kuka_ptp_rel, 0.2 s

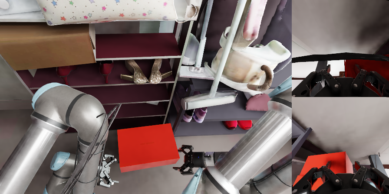R joints 36 -35 148 -161 -48 -147, 330 -228 194, 24 80 -55, -96 27 -4, 88. L joints 60 -17 139 -239 -135 58, 291 70 193, -8 -77 -63, 99 -13 3, 87. Camera 76 0 1121, 59 -10 -80, -11 -99 5

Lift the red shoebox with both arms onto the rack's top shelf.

R: PTP_REL {A1 0.22, A2 -0.62, A3 -0.17, A4 0.98, A5 -0.11, A6 -0.05}
R: GRIP(87.5)
L: PTP_REL {A1 0.21, A2 -0.08, A3 -0.01, A4 -0.01, A5 -0.32, A6 0.09}
L: GRIP(87.6)
